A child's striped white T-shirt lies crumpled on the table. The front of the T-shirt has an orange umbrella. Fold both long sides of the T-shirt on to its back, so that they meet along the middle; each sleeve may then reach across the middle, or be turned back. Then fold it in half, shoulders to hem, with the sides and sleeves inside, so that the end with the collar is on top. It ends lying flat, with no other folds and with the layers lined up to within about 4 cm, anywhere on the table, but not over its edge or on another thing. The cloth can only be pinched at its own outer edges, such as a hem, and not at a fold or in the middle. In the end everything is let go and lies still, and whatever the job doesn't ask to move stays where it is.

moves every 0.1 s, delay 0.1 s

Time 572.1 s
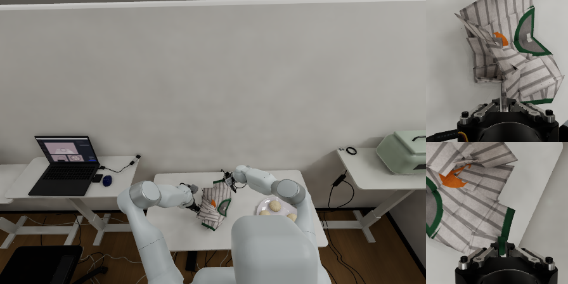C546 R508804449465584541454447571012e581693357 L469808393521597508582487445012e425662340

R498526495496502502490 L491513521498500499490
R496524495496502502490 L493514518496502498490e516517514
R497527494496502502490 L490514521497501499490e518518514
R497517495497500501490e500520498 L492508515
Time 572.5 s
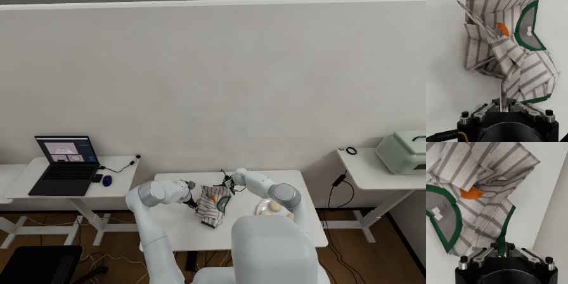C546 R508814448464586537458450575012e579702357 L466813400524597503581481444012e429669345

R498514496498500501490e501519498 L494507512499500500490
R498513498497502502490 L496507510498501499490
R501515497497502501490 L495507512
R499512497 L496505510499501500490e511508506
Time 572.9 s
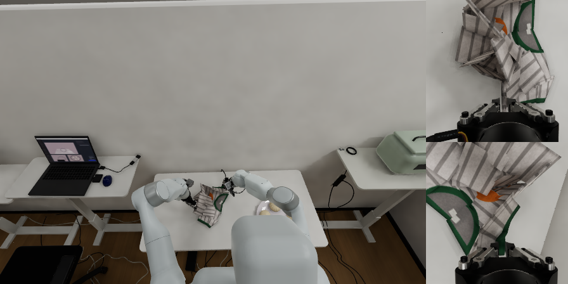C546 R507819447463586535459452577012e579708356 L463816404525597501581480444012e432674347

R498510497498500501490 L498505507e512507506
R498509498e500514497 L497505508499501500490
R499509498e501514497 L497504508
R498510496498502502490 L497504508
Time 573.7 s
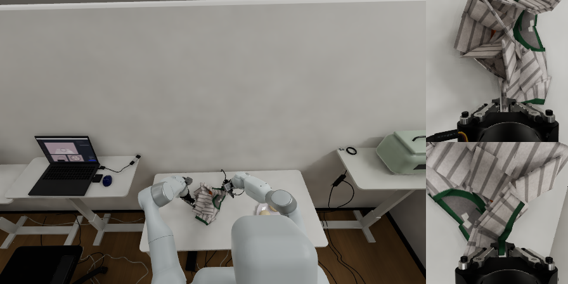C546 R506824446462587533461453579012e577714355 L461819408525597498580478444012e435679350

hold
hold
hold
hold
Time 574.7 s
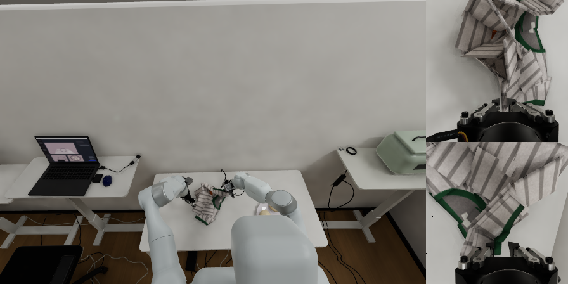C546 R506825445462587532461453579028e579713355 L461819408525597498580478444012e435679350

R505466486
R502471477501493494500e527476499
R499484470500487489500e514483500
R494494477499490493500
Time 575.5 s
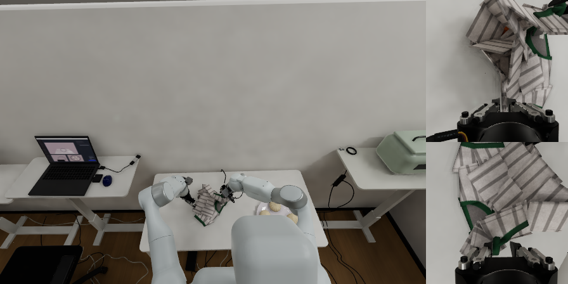C546 R505817427472593524438463570031e585704356 L461819408525597498580478444012e435679350

R487514473500490491500e490508501
R484518470499490492500e488513501
R486514477499494496500
R490513481499495496500
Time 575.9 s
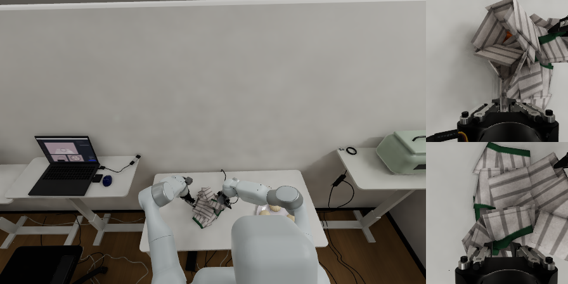C546 R501822417479595521427470561031e581705356 L461819408525597498580478444012e435679350

R492512484500495495500
R491513484500495496500
R493512484499495497500e496514498
R495511487499496497500e498516498
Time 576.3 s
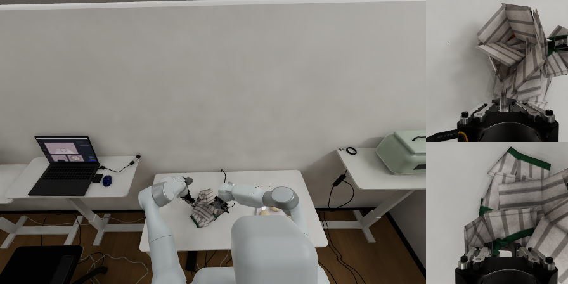C546 R498826412483596520421474556031e577706357 L461819408525597498580478444012e435679350

R495510487498498498500
R497509489499498498500
R496507491
R496506493500498498500
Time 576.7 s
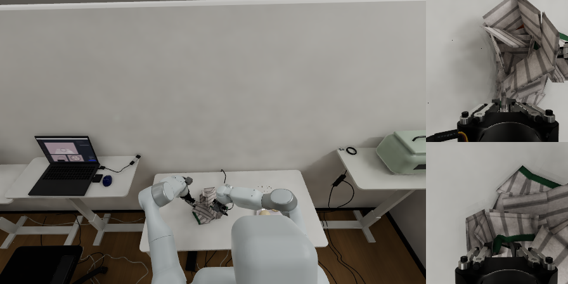C546 R497829409485597519419477554031e576710356 L461819408525597498580478444012e435679350

R496505494500497498500e499511498
R497504495e501513497
R497503496
R500501499
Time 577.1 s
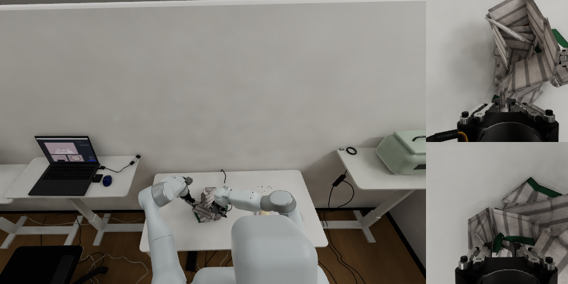C546 R496830407486597518417479552031e576713356 L461819408525597498580478444012e435679350

hold
hold
hold
hold
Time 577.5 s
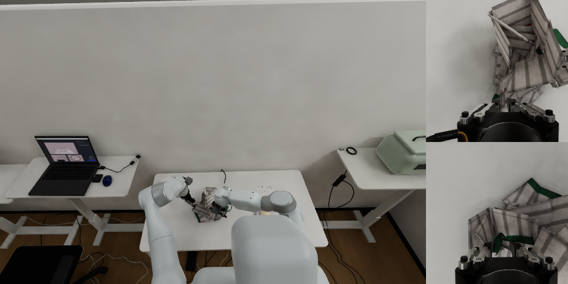C546 R496831406486597518417479552031e576713355 L461819408525597498580478444012e435679350

hold
hold
hold
R504486497 L500497500500501501490
R507472493501501501500 L500493501501502502490
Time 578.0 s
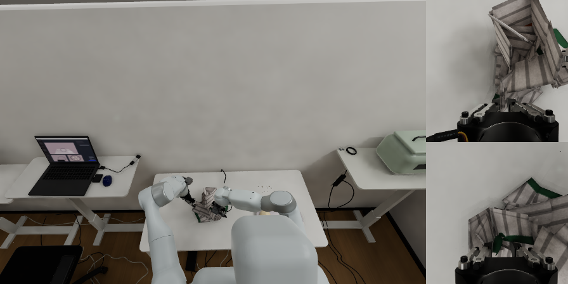C546 R496830406487597518417479552031e577713355 L461819408525597498580478444012e435679350

R506475498 L500494501
R507474498501501501506e520493498 L500494500502502501490
R508469496500501501506e522492497 L499494499502503502490
R507463495 L500491500502503502490
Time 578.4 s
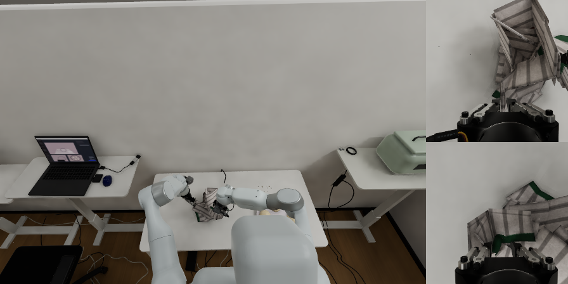C546 R499820403486597519417478552034e584708355 L461817409523597499579481441012e436676350

R507473498 L500494500
R509466497503503503505 L499484501502504504490
R512455494504505505505 L496474503503506506490
R513453497506508510500 L497461506505509509490
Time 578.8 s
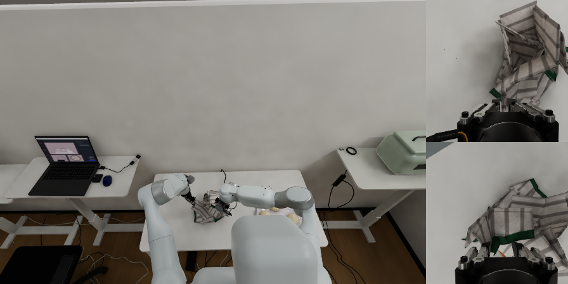C546 R501807401483596521420475554039e593703354 L461812409519598501576486437012e437671348

R514460500508510514500e551501479 L494458506506511511490
R516468497508511515500e551510475 L495452506508512512490
R516470496507512515500 L493450507509511512490
R514474496506511513500 L494453506511511511490e501461477
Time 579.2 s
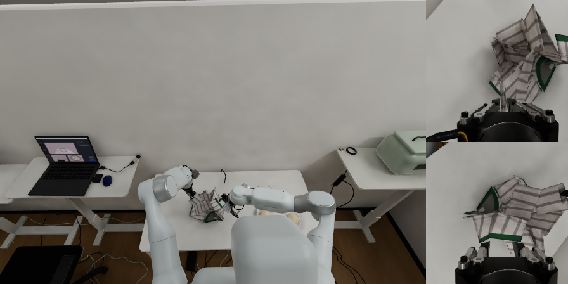C546 R505791401470589534434454560041e611702347 L458795413504600509567504426012e442656343

R513475497506510512500 L494457506513510511490e495465475
R511480497505508510500 L498464502514508509490
R510483497504507509500 L499468501515508508490
R508486498504507508500e518513482 L498474500516508507490
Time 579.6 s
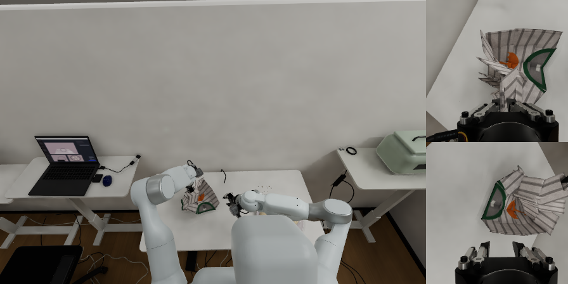C546 R509781400461580546451440563041e623705338 L455779417490595529554530421012e442643335

R506488498504506508500e515514484 L497476501516507507490e488483481
R504489497503505508500 L496477500515507508490e486488483
R505490497502505507500 L498475501515507508490
R503488497502504508500 L498473502515507508490
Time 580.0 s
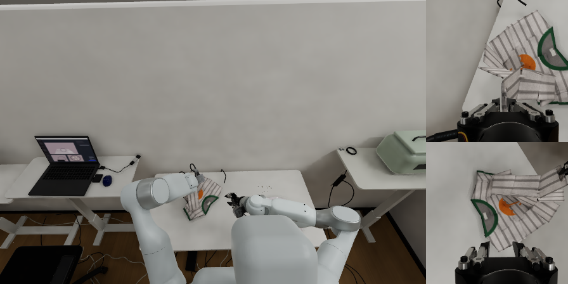C546 R511776400456573553463432563041e629709332 L453768419483584552540554426012e440636327

R502488497502503508500 L496472503515507509490
R502488497502504508500 L495470505514508511490e494493490
R500488497502504509500 L495469506514508512490e493495491
R500489496502504509500 L494468507514507511490
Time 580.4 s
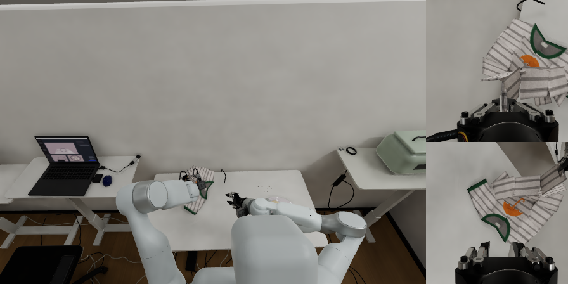C546 R511770399451565558474426562041e633712327 L450756423478567571523574437012e440632323

R501490497502504509500 L493468506513507512490
R500489496502504510500 L492467507510506513490
R500489496502504510500 L492466508508505513490e504491490
R500492496501502507500 L494472507506504510490e500494492
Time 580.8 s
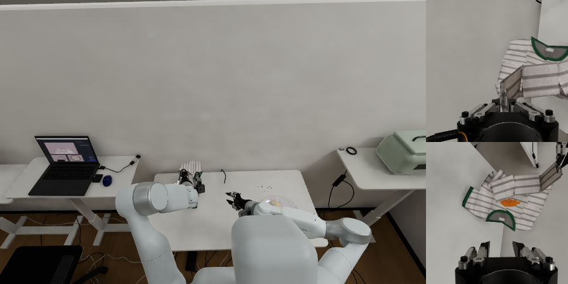C546 R510765399446556563488421560041e636715322 L447742427475550583503586449012e442629320

R500492497501502507500 L493473507502503509490
R499488498502504509500e504512487 L492469508500503511490
R499489496502504510500e504514486 L491460512501502512490
R499494496501502506500 L493472508501501508490
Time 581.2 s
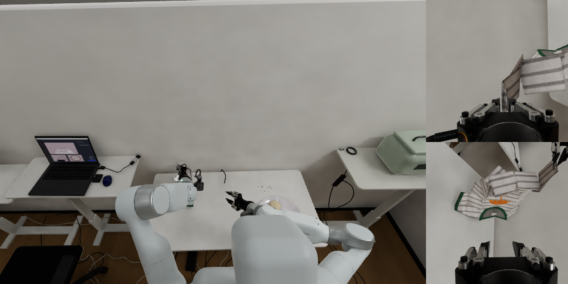C546 R510760398442547566500419558041e638719318 L445731429473545585487586451012e445624315

R500497497500502504505 L495479506495498505490e508491487
R499493498501502505505 L494482504487495505490e513490486
R500494498501502505500 L497473510485494505490
R500495498501502505500 L498473510485493504490
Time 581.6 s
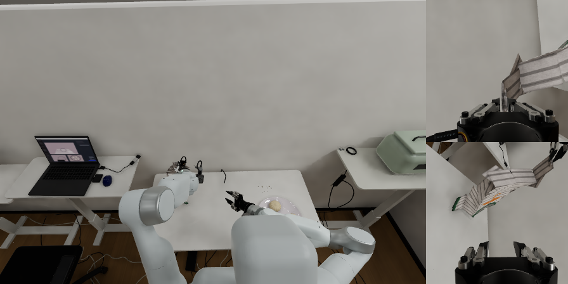C546 R509757397441542569508418557045e639722315 L442725430465554577483577438012e451621311

R500495498501502505500 L498474510485493503490e513500502
R499495497501502505500 L496474510485493503490e506504509
R499494497501502505500 L496476511485493502490
R499494497501501504500 L498478511486495503490
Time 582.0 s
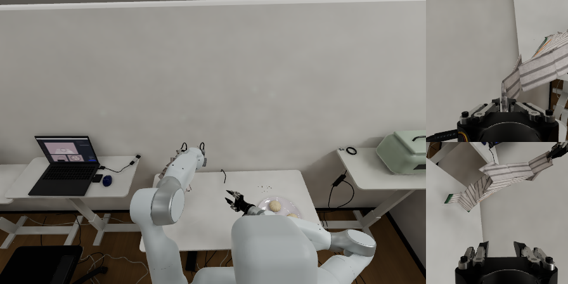C546 R509754397440536571515418555045e640723313 L440717431456570556487557419012e457620311

R500496498500501503500 L497482510492496503490e499510516
R500497499500501503500 L497486509495497502490e488509514
R500497499501501503500 L500492505494498500490
R500498499e501497501 L500490505495499500490
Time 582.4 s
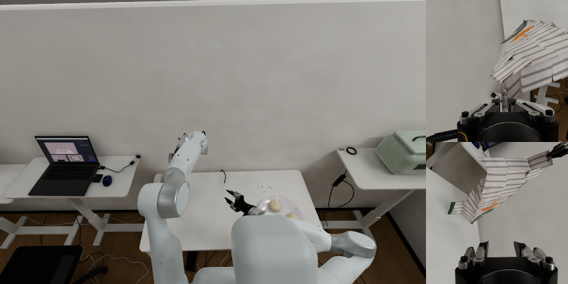C546 R509752396439533572520418554045e640724312 L439711433450575543490545411012e459624317

R500498499500501502500e501496502 L498490505496498501490e493508510
R499496499 L497491504496498502490e489509512
R499496499501501502500 L500494504496498500490
R499497500 L500493504496499500490
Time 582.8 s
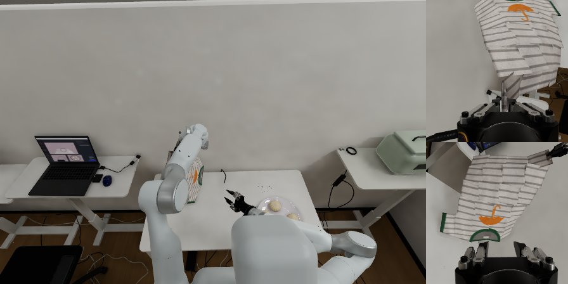C546 R509751396439531573523418553045e640724312 L439708434448577536492538408012e458627321

R499500499 L499495504
L499497503e494503503
Le493502502
hold
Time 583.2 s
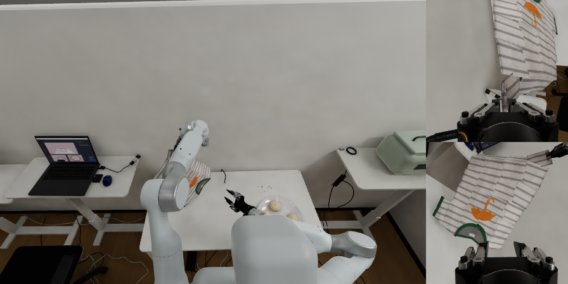C546 R509751396439530574524418553045e640724312 L439706435447578534492535407012e458628323

hold
hold
hold
hold
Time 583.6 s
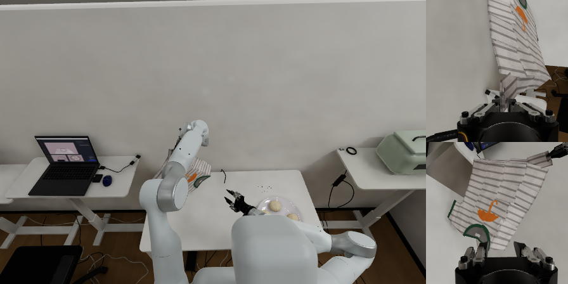C546 R509751396439530574524418553045e640724312 L439707435448578534492535407012e457628324

hold
hold
hold
hold
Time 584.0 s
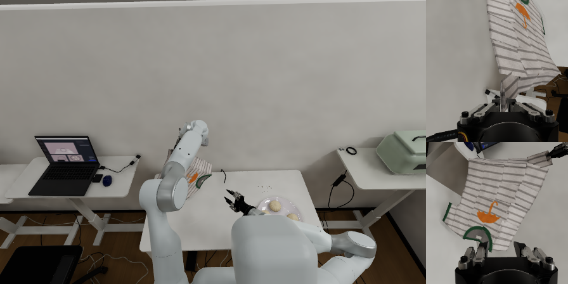C546 R509751396439530574524418553045e640724312 L439706435448578534492535407012e457628324

hold
hold
hold
hold
